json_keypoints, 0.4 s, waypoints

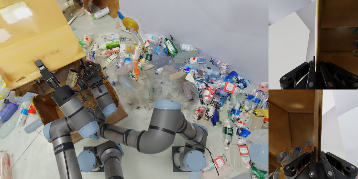R 508 308 652, 83 48 27, 52 -85 -7, 10. L 360 380 886, 73 56 40, 27 30 -91, 10. Camera 70 36 1444, 32 0 -95, 0 -100 0
{"right": {"points": [407.7, 250.4, 619.7, 500.1, 320.7, 653.4, 515.4, 295.4, 651.2]}, "left": {"points": [272.4, 313.2, 837.8, 363.8, 384.5, 872.4, 355.5, 375.3, 899.9]}}

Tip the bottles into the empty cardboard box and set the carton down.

{"right": {"points": [394.3, 224.4, 614.0, 476.5, 294.2, 667.6, 489.2, 278.6, 664.7]}, "left": {"points": [233.9, 239.9, 819.2, 311.5, 311.6, 876.9, 305.1, 302.2, 893.7]}}
